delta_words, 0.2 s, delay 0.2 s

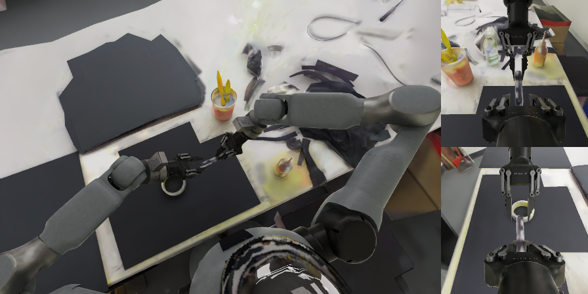R -11 886 298, -56 79 -26, -42 1 91, 18. L -65 880 272, 70 64 31, 41 0 -91, 40. Camera 1056, 0 93 36, 100 0 0

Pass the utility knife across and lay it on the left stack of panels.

R tipaway 0 close 18 L right 7 down 9 away 3 tipaway 0 open 1
